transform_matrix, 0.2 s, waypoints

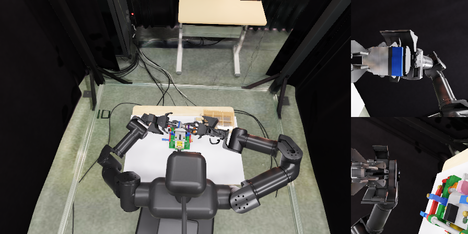R 395 -16 291, 28 93 -25, -91 17 -38, 13. L 405 12 279, -23 -97 11, -91 17 -38, 12. Camera -88 36 1337, 46 1 -89, 3 -100 1
right matrix: 0.312 -0.907 0.283 0.395 -0.334 0.174 0.926 -0.016 -0.890 -0.383 -0.249 0.291; gripper: 0.013
left matrix: -0.345 -0.910 -0.230 0.405 0.184 0.175 -0.967 0.012 0.920 -0.376 0.107 0.279; gripper: 0.012

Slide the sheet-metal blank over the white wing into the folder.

right matrix: 0.311 -0.908 0.281 0.394 -0.334 0.173 0.927 -0.016 -0.890 -0.383 -0.250 0.291; gripper: 0.023
left matrix: -0.345 -0.910 -0.231 0.405 0.185 0.176 -0.967 0.012 0.920 -0.376 0.107 0.279; gripper: 0.000
